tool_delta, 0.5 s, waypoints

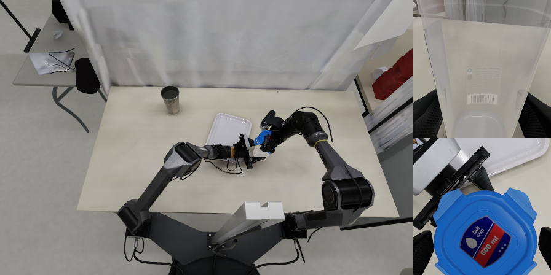R 267 797 400, -24 96 16, 61 2 79, 99. L 256 915 399, 98 18 12, 12 -1 -99, 65. Camera 969, 1 89 46, 100 -1 0

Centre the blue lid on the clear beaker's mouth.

R503504474498492470501 L500500500500500500487
